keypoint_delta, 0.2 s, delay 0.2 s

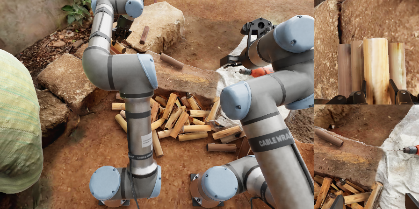R 295 524 472, 1 87 50, 100 -1 -1, 88. L -230 735 832, -48 85 -21, 63 49 60, 35. Camera 964, 0 86 50, 100 0 0

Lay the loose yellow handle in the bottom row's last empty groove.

L488521494483488486520518522
